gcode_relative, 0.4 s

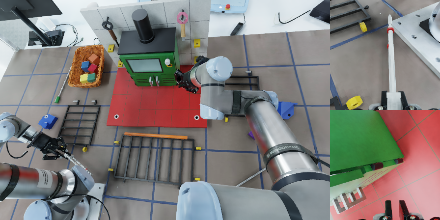R 585 -117 174, 30 50 -81, -44 -68 -58, 13. L 242 444 76, -35 -61 -71, -86 51 -1, 17. Camera 160 -198 895, 37 18 -91, 7 -98 -16

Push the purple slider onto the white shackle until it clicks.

T1 G91 G1 X-38.9 Y-77.5 Z-21.1 A-8.2 B11.2 C19.2 S38.2
T2 G91 G1 X79.4 Y-50.2 Z31.1 A6.4 B-17.5 C12.2 S0.0
